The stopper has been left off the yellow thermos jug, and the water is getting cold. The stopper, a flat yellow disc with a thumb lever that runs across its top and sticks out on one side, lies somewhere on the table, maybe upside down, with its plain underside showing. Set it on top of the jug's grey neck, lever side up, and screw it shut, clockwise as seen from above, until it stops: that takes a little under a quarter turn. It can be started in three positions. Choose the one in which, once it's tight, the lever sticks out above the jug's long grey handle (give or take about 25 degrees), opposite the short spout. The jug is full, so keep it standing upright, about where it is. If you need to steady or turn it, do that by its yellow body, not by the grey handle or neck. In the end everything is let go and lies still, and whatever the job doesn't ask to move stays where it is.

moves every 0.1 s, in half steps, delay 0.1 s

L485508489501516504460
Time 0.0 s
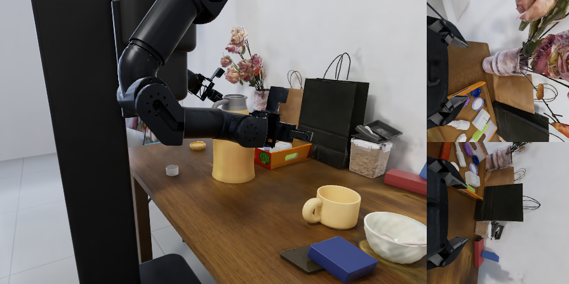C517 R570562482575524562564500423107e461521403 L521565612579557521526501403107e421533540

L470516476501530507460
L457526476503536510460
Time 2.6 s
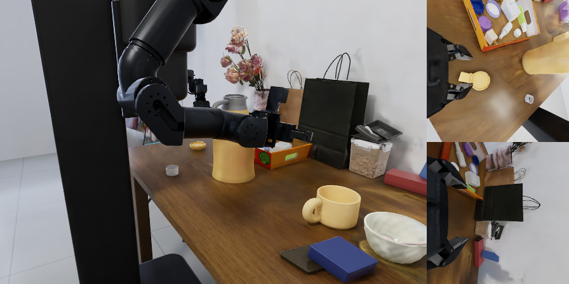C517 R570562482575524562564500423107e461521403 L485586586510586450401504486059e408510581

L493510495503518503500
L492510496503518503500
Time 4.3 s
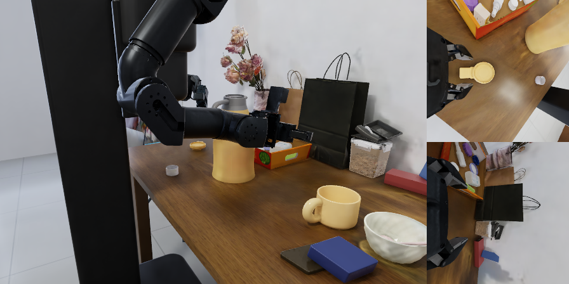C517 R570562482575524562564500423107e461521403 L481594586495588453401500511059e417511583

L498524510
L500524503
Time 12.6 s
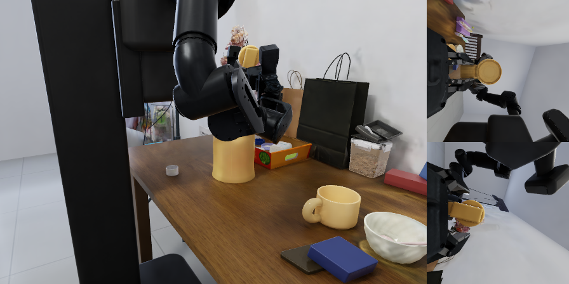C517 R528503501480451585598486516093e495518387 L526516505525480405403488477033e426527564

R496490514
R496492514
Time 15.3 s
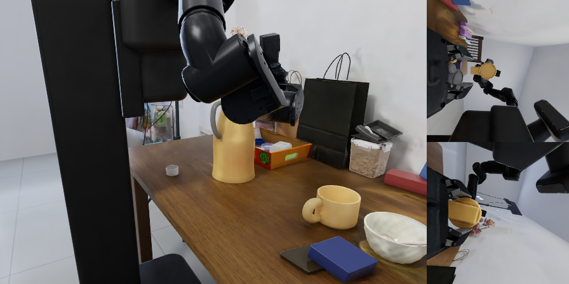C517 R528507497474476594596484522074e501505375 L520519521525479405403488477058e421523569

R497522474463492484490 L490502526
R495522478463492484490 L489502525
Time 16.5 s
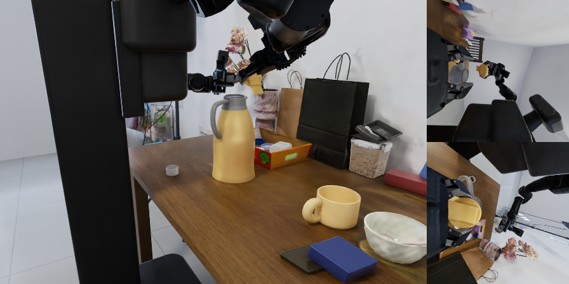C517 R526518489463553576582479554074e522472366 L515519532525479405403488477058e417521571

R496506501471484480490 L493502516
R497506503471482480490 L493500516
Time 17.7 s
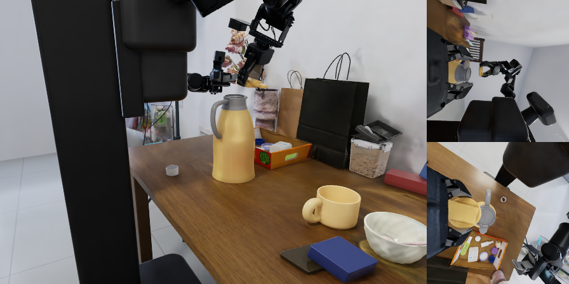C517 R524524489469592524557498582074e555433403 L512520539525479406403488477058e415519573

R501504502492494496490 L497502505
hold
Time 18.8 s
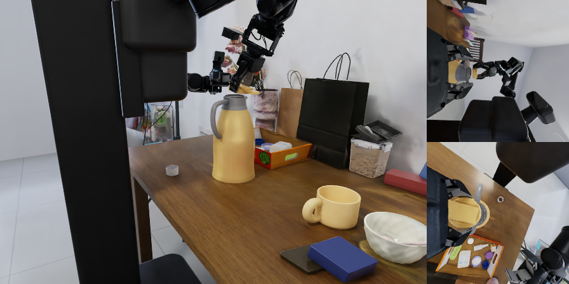C517 R518530497465591522554500584074e560434419 L512520540525479405403488477058e415518575

R487516506
R487510506
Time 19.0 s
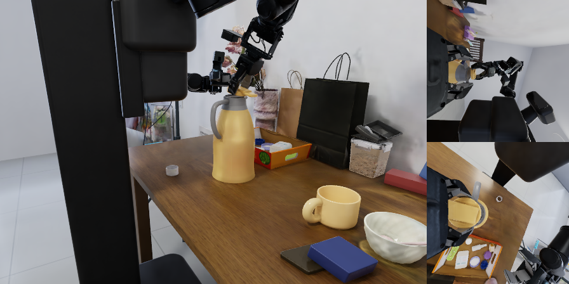C517 R517532498464590524554500584074e561435420 L512520540525479405403488477058e415518575

R486504509497500497490
R488504507495500494490
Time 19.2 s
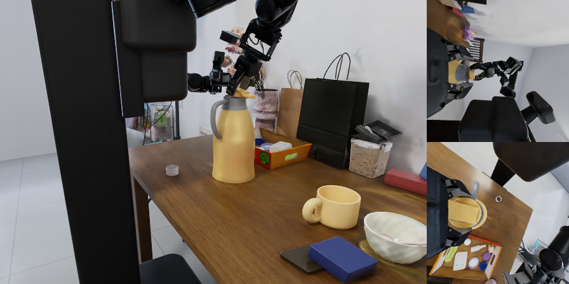C517 R516533499464590523554500584074e561435422 L512520540525479405403488477058e415518575

R492504506492498484490
R494508502488498479490
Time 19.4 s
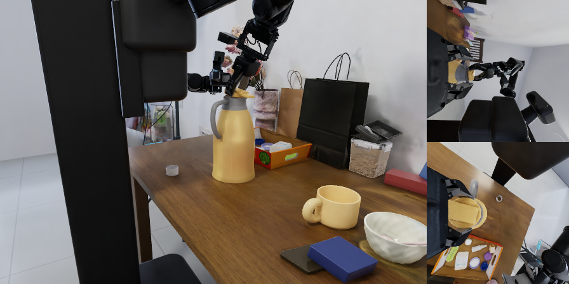C517 R515534499467592521555500583074e561434426 L512520540525479405403488477058e415518575

R496508498487496477490
R499510496486496480490
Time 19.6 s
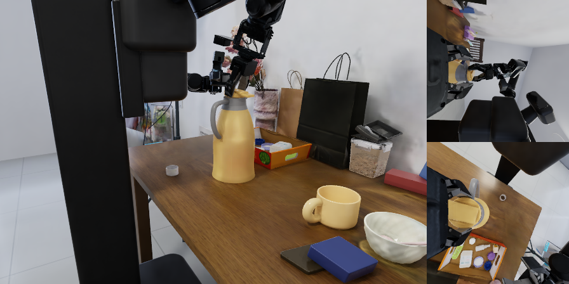C517 R515535500474595517555500583074e561431433 L512520540525479405403488477058e415518575

R500506497490496488490
R499504498496498495490
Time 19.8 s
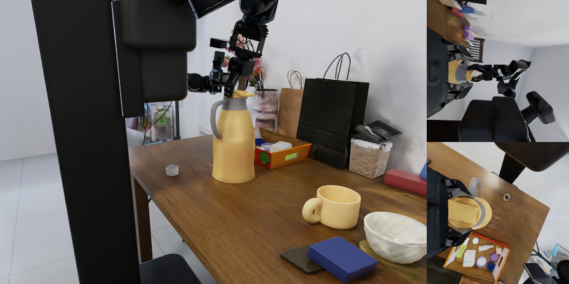C517 R516535499480597513554500584074e560429439 L512520540525479405403488477058e415518575

hold
hold
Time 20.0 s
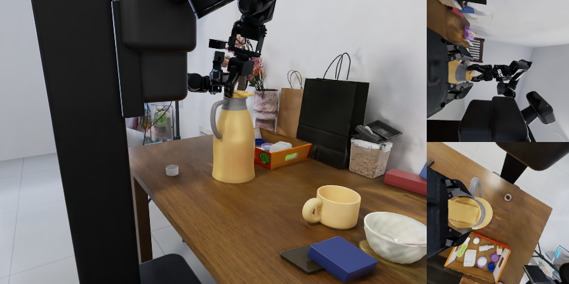C517 R516536500481597512554500584074e559429441 L512520540525479405403488477058e415518575

R499502496
R499502496
hold
R499502496
hold
R500500497498500501514
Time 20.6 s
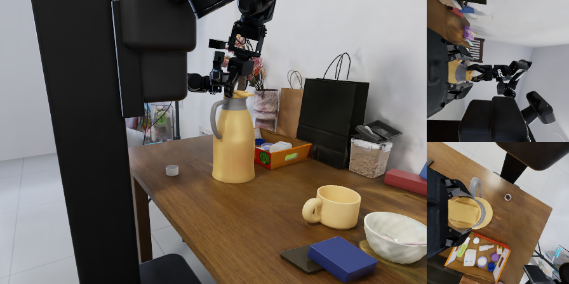C517 R516536500481597513554499584074e559429441 L512520540525479405403488477058e415518575

R500498497498500501514
R502498499500500500513
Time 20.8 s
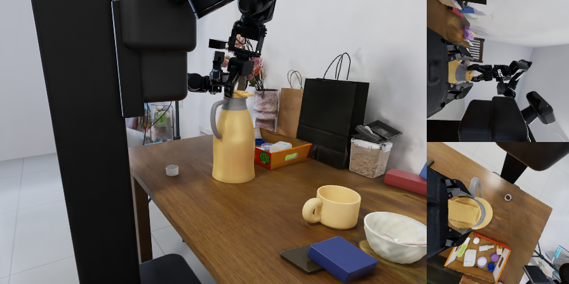C517 R515536499481597512554500584078e559429441 L512520540525479405403488477058e415518575

R503496503502500499505
R503498503
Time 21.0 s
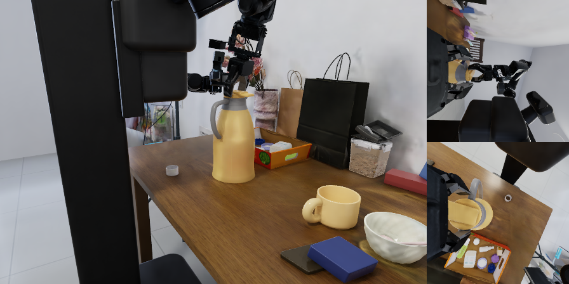C517 R515536499481597512554501584087e559429440 L512520540525479405403488477058e415518575

R503498503
hold
R503498503
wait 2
R501498504500500500484
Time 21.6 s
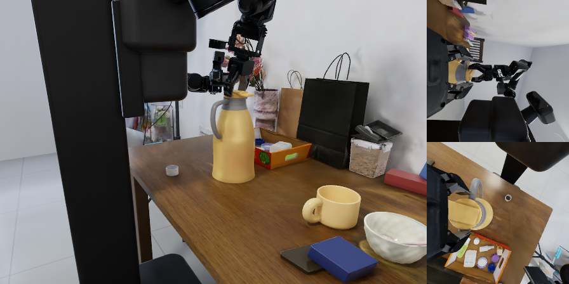C517 R516535499481598512554500584087e559429440 L512520540525479405403488477058e415518575

R501498504500500500484
R501500504500516500488
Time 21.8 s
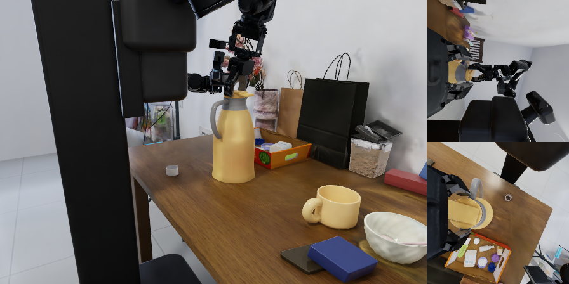C517 R516535499481598512554500584079e559429440 L512520540525479405403488477058e415518575

R500504500500534500500
R500504500500538500500
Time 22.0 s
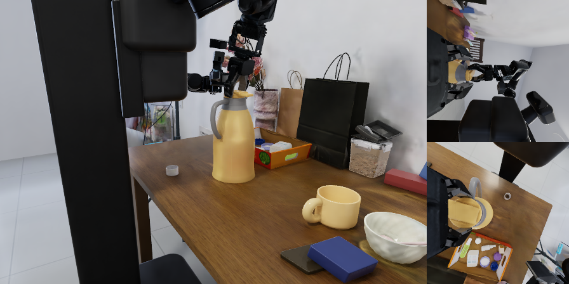C517 R516535499483598514561500579075e559429441 L512520540525479405403488477058e415518575

R500504500500538500500
R500502500498540501500
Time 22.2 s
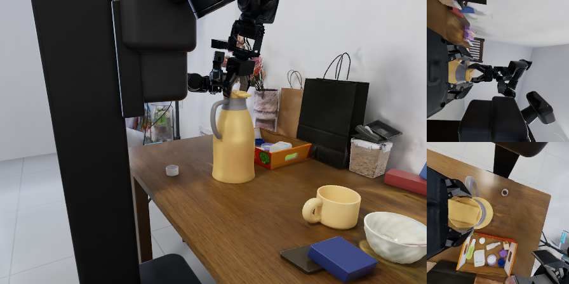C517 R516535499485598516571499570075e560430441 L512520540525479405403488477058e415518575

R500502500498540501500
R500502500501540502500
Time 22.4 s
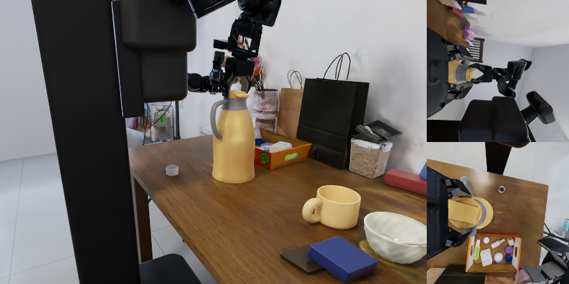C517 R516535499487598518581500559075e560430441 L512520540525479405403488477058e415518575

R500504500501540502500
R500504500498540501500
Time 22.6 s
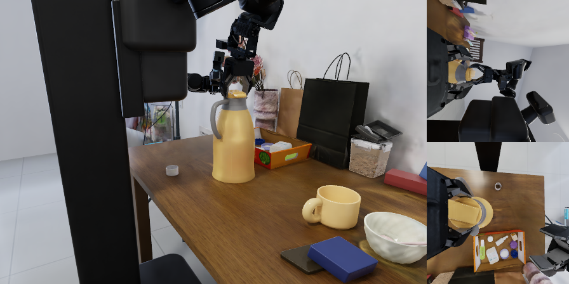C517 R516536500490597520589499546075e560431440 L512520540525479405403488477058e415518575

R500504500498540501500
R499504498500538500500
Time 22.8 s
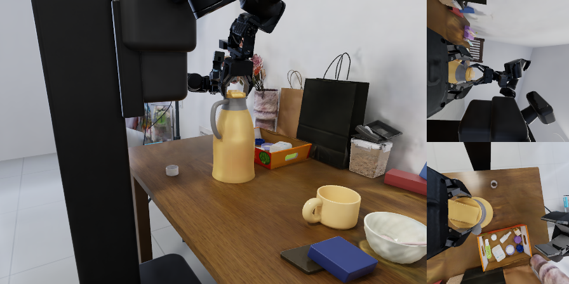C517 R516536500493597521594500533075e560431440 L512520540525479405403488477058e415518575

R499504498500540500500
R499504498498540501500
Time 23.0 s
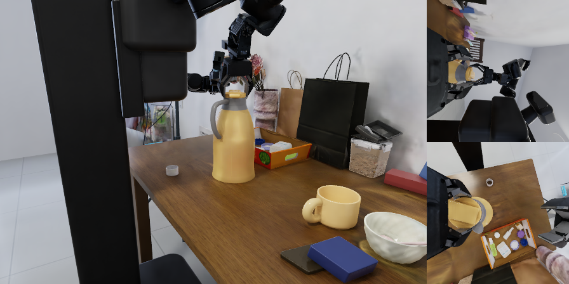C517 R516536500496597522598499519075e561432439 L512520540525479405403488477058e415518575

R499504498500540503500
R499504498500540503500
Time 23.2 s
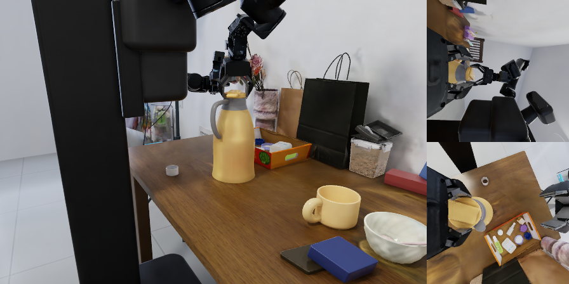C517 R516536500500597522600499505075e561433439 L512520540525479405403488477058e415518575

R497504497498540501500
R497504497500540500500
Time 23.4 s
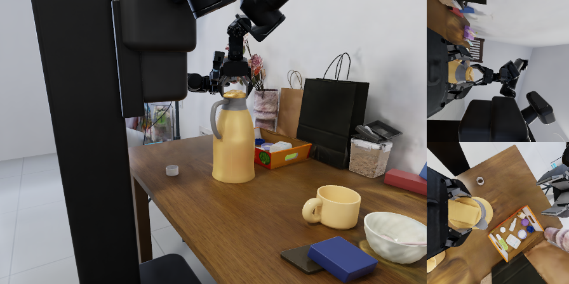C517 R517536500503597522599500490075e562434438 L512520540525479405403488477058e415518575

R497504497501540502500
R497504497500540503500
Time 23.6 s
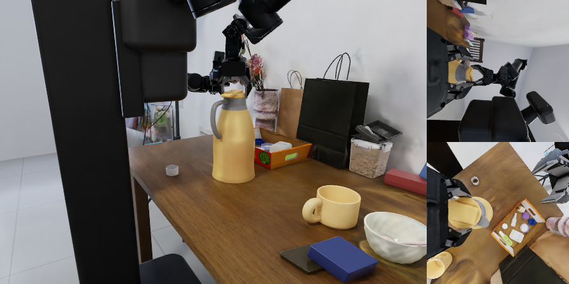C517 R517536500506597522597499476075e562436437 L512520540525479405403488477058e415518575

R497504497498540501500
R497504497498540501500
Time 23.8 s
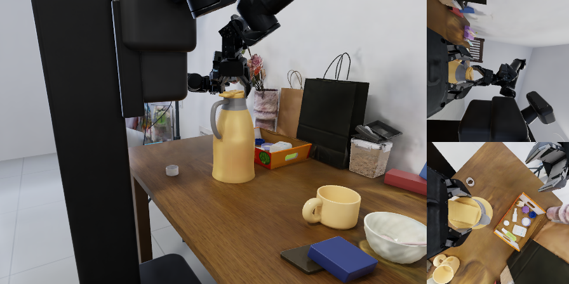C517 R517536500509597521592500462075e563438436 L512520540525479405403488477058e415518575

R495504497500540503500
R495504497500540503500
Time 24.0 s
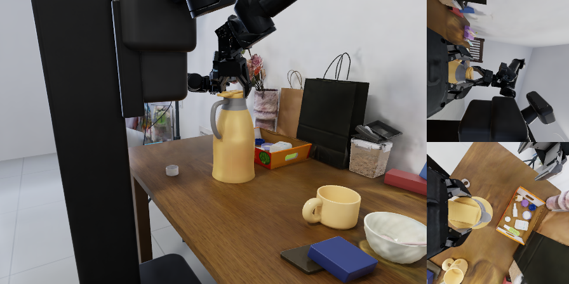C517 R517536500512597520586499449075e564440437 L512520540525479405403488477058e415518575

R495504497500540503500
R495504497498522501507
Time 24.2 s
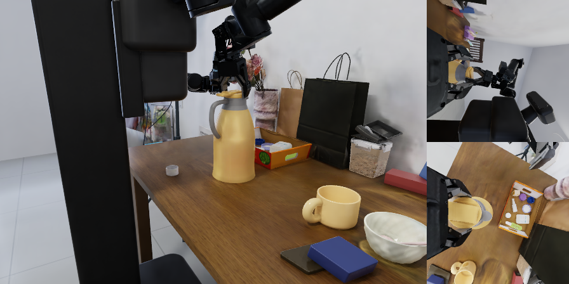C517 R517536500515597518577500437075e564443437 L512520540525479405403488477058e415518575

R492504496
R493504498
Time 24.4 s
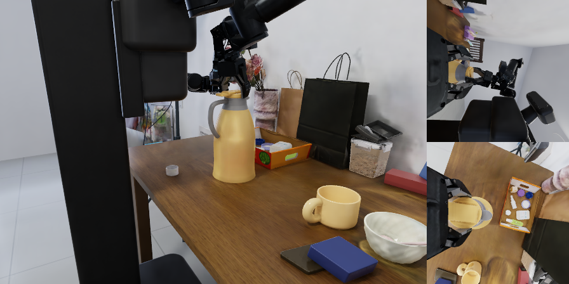C517 R517536500516597517573500432075e564445437 L512520540525479405403488477058e415518575

R493504498
R495504497
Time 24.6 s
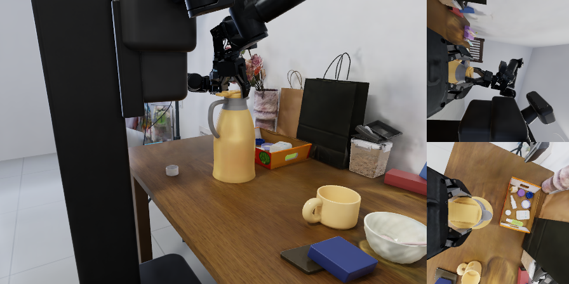C517 R517536500516597517573499432075e564445438 L512520540525479405403488477058e415518575

R495504497
R493504498
R493504498
R495502497500500503522
R495500497500500503522
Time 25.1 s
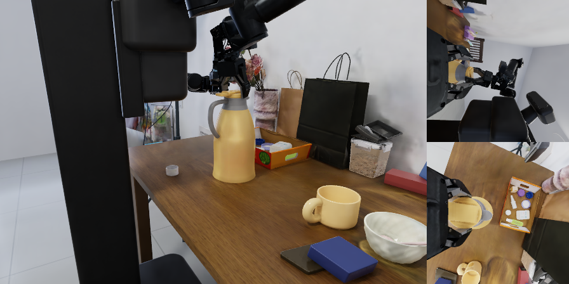C517 R517536500516597517573500432077e564445438 L512520540525479405403488477058e415518575

R493490495498500501517
R495478497500500500505
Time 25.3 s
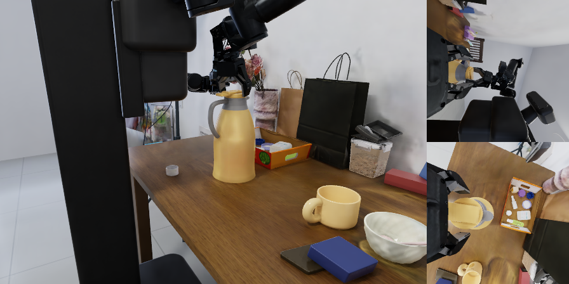C517 R516536499515598516573500432094e564445437 L512520540525479405403488477058e415518575

R493444495
R492418491
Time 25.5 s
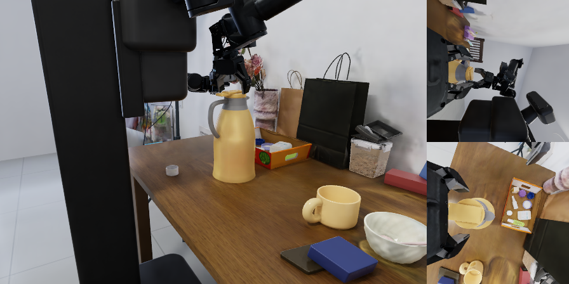C517 R515533498515598515573500432096e564443436 L512520540525479405403488477058e415518575

R493396495
R493386495
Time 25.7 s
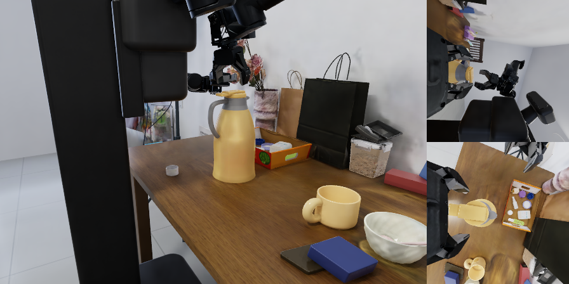C517 R514525496514598514573499432096e563439432 L512520540525479405403488477058e415518575

R497426503
R504470507506500498500
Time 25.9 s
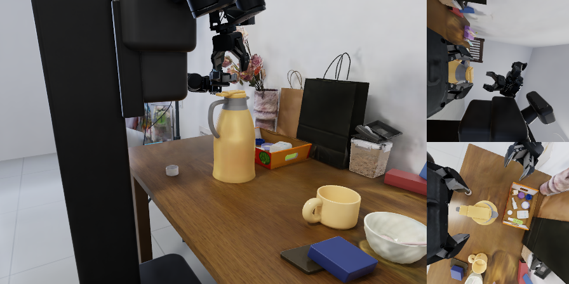C517 R513515495514598515573500432096e562435428 L512520540525479405403488477058e415518575

Re502508496
hold
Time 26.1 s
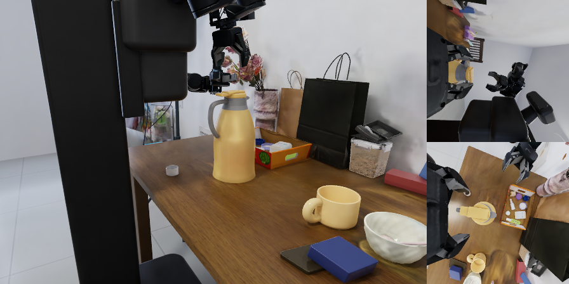C517 R513513496515597516573500432096e562434427 L512520540525479405403488477058e415518575

hold
hold
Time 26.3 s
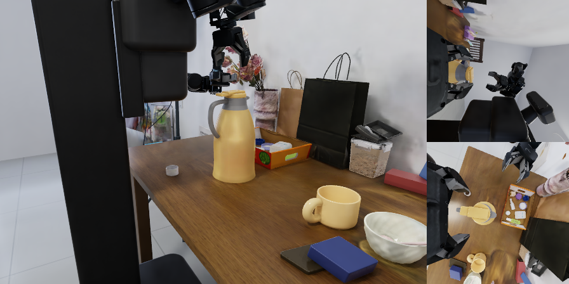C517 R513513496515598516573500432096e562435427 L512520540525479405403488477058e415518575

hold
hold
